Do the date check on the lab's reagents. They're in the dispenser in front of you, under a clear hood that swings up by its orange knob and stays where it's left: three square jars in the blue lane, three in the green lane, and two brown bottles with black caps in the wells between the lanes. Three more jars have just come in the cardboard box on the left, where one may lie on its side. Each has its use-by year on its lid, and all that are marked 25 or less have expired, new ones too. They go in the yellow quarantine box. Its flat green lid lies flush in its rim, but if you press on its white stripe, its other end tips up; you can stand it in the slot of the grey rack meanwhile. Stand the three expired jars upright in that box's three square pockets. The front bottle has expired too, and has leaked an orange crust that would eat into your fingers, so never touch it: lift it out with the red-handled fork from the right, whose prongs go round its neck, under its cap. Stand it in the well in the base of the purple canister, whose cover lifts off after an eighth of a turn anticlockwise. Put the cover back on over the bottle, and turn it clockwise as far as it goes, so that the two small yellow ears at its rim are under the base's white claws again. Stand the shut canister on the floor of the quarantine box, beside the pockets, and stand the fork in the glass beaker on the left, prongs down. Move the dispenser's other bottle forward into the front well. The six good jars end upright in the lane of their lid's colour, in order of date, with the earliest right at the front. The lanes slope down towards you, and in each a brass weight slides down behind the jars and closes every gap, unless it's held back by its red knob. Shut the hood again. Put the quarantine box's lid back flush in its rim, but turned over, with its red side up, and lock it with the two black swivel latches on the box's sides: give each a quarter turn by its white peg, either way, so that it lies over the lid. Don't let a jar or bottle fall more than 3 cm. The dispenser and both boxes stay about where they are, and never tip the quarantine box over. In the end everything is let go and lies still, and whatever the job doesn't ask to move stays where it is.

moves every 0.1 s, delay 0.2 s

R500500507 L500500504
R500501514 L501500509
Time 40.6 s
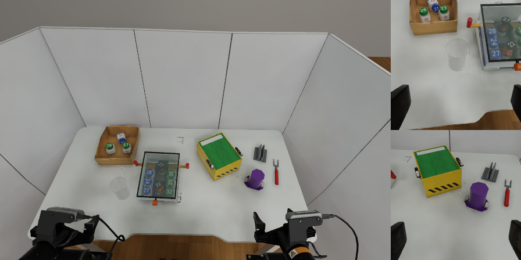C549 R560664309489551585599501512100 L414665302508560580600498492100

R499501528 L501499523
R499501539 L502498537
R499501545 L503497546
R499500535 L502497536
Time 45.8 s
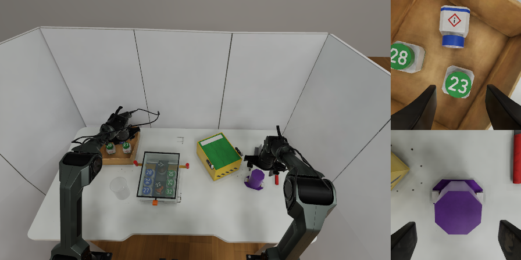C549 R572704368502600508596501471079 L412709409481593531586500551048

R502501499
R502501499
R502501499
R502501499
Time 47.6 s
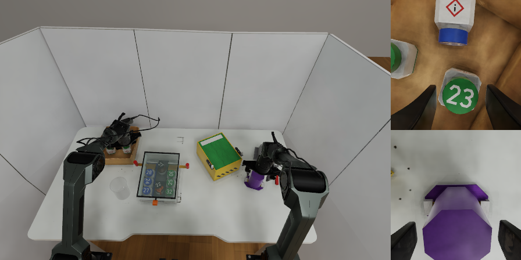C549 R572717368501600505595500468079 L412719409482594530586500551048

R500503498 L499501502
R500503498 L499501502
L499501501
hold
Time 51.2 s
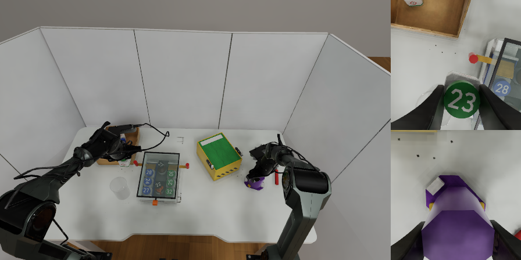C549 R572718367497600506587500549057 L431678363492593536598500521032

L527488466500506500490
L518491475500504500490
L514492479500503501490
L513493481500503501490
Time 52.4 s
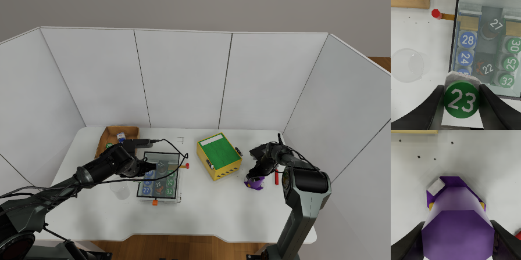C549 R572718367497600505588500548057 L447674346496593536599500510032

L502494493
L500495495
L499496496
L498497497
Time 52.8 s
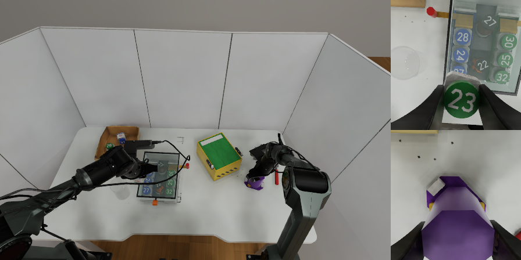C549 R572718367497600505588500548057 L448673345497593537600499509032

L498497497
L498497497
L499498497
L500498498
hold
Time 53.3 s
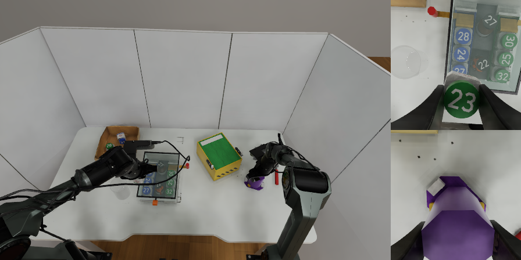C549 R572718367497600505588500548057 L448672344497593537600500508032

hold
hold
hold
R500497500 L511498490500502500490
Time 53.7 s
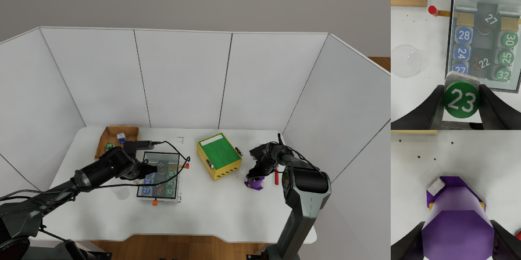C549 R572718367497600505588500548057 L448672344497593537600500508032

R500493500 L521496479500504500490
R500491500 L527495473500506500490
R500488500 L530499473500506500490
R501485500 L532503475500506499490
R501484501 L530505480500505499490
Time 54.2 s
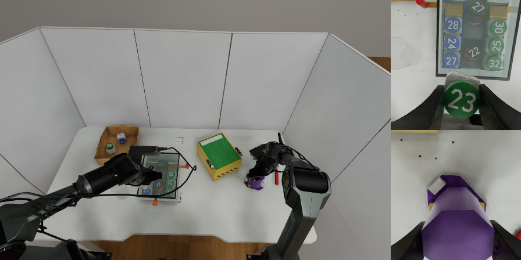C549 R572717367497600504587501548057 L455671337498593537600501503032

R501480501 L531513483500506500490
R501477501 L533521486500506500490
R501476501 L533522488500506500490
R506478490 L533527491500506499490
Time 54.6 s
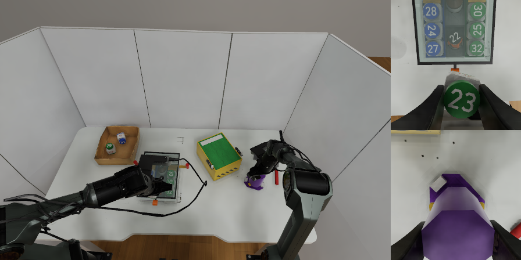C549 R572713367496600504587501549057 L464673330501593537600501496032

R512481480 L533532492500507500490
R516484471 L533535493500507500490
R517492467 L534537493500507500490
R516497465 L534537493500507499490
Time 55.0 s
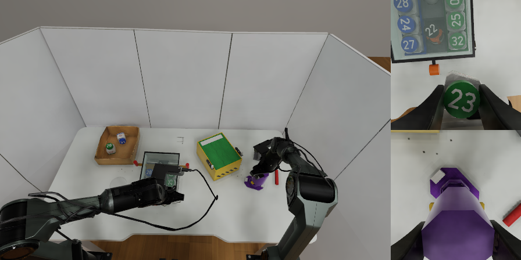C549 R575707364497600505588500548057 L474681327503593537599501489032

R516500466 L534537493500507499490
R511500477 L524526495499505499490
R511502480 L523526495499505500490
R513503478 L526528495500506500490
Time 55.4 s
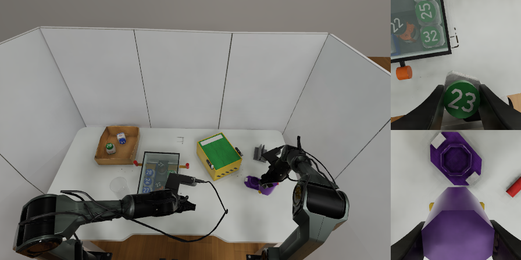C549 R581706353496600503588502548057 L484691325506593537598501482032

R516505472 L533533494500507499490
R511504480 L527523496500505498490
R510508481 L527523496500505498490
R512512480 L529525495500505498490
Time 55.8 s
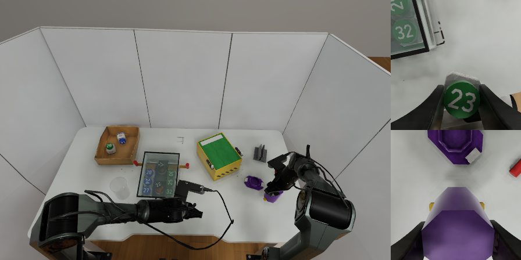C549 R585708345496600503588502548057 L490700323506593536597502476032

R514516475 L535531493500506498490
R510511482 L526523495500505498490
R505513492 L516527497500503498490
R501517499 L509533500
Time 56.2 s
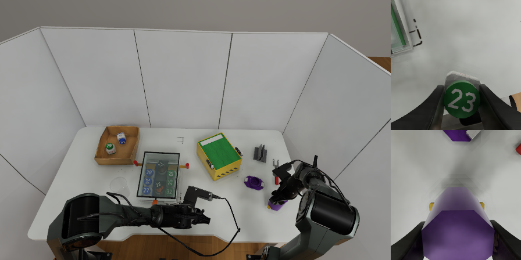C549 R589712337495600503588503548057 L499709321509593536596502471032

R500519500 L506530500
R499518499 L502525499
R499512498 L500517498
R499507498 L501514498
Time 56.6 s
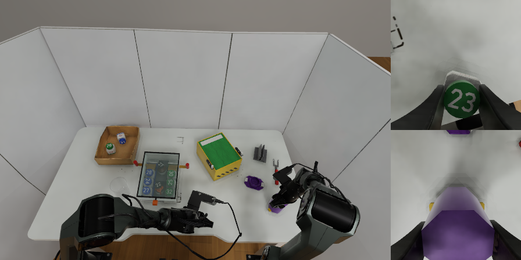C549 R590717338496600505587501548057 L501717322511593536595501470032

R499504497 L500512498
R499503497 L500509498
R498504497 L499508498
R498503498 L500507498
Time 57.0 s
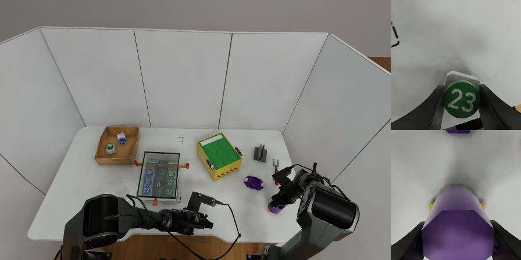C549 R590718338496600506587501549057 L501719322511592537595500470032

R499502499499500500522 L499507498
R500501499500500500522 L499506498
R499500500500500500518 L499505499
L500503499
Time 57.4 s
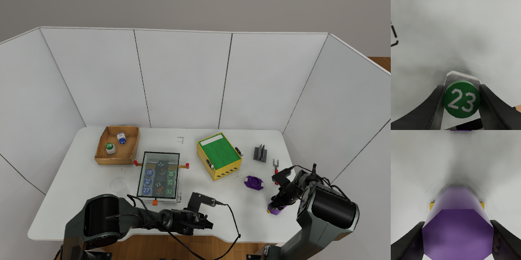C549 R590718337496600505588501548076 L501720322511593536595500470032

hold
hold
hold
R500485499 L500500500500500500522
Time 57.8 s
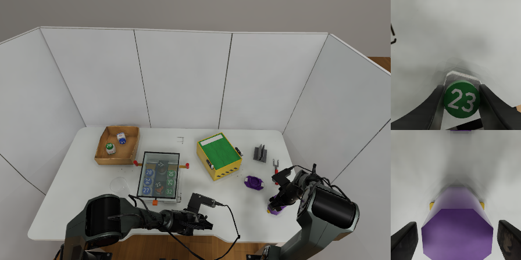C549 R590718337496600505588501548077 L501720321511593536595500470032

R500470499 L500500500500500500522
R500462499 L500500500500500500519
R501471500 L499491499
R502483500 L498482497
R498491514505506498500 L498474496
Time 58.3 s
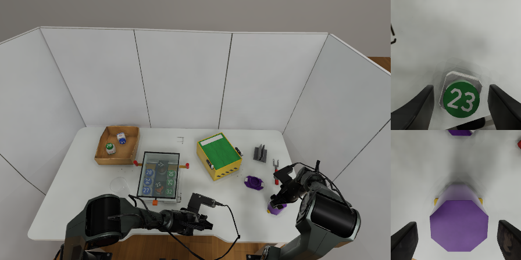C549 R589711337495600505588502548077 L501720321511593536595500470053

R494493528510512497500 L497468496
R492492533513514498495 L501473512501501500494
R493491533514514498495 L505478528503503499494
R493492529513513499500 L508483540504504498500
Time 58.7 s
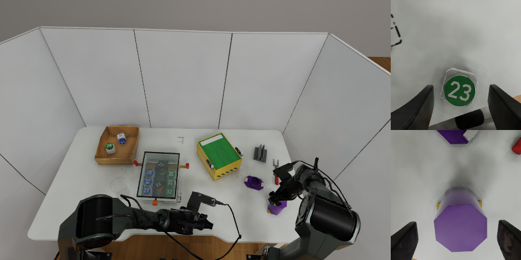C549 R587710342497599511592498540076 L501713321512593536595500468051

R494493521510510500500 L505487533504502498500
R493493519509510501500 L506489534504502498492
R491492520510510502500 L509490536504503498492
R489491523511511502500 L511488543505506497500
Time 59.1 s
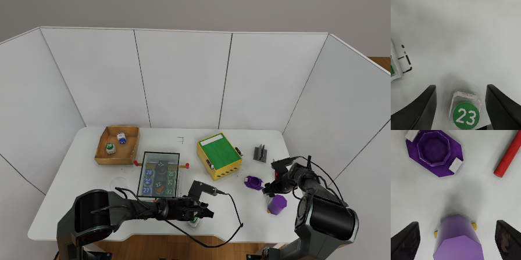C549 R585709349499598521596495528073 L502709331514591539594500466045

R493492518509508501500 L508490533504504498500
R492492518509509502493 L508491533504504497493
R491492518510510503493 L509490536504504497493
R488491521512512504500 L511488542505505496500
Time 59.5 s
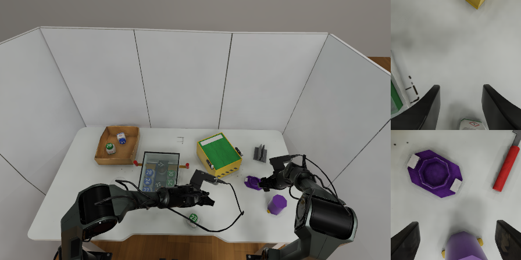C549 R582708354500596528598495519072 L504707342517589542592500462039

R492491516509509502500 L507490532504503497500
R491491516509509503500 L507490532503503497493
R490491516510509504500 L508490535504503497493
R488490519511510505500 L510488541505505496495
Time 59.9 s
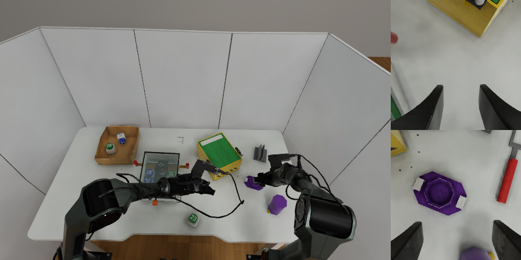C549 R579707359500593536600497508067 L506705353521587545591500458033

R491491515509508504500 L507490532503503496500
R491491514509509504493 L507489533504503497493
R489492514509510505493 L508489536504503496493
R487491516510511506500 L510487542505504496500
